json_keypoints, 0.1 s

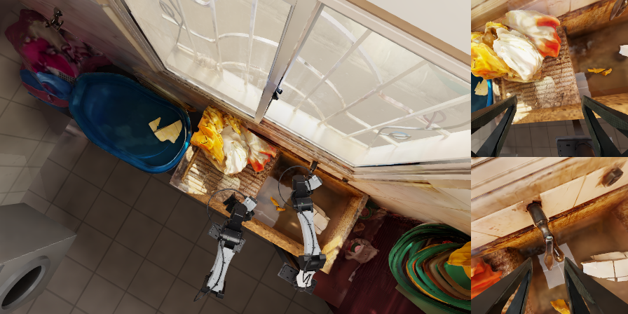R 489 19 333, 58 -17 -80, -38 -92 -8, 48. L 235 275 450, 54 10 -84, -18 -96 -23, 96. Camera 330 362 1678, 6 3 -100, 49 -87 0
{"right": {"points": [419.7, 39.4, 428.9, 501.8, 50.5, 335.7, 476.3, -11.9, 330.3]}, "left": {"points": [170.2, 263.6, 550.2, 224.2, 219.8, 436.5, 245.2, 330.7, 462.8]}}

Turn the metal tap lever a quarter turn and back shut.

{"right": {"points": [368.8, 30.1, 484.0, 454.0, 55.7, 392.5, 426.0, -26.5, 384.9]}, "left": {"points": [170.2, 263.6, 550.1, 223.9, 219.4, 436.2, 245.1, 331.0, 462.7]}}
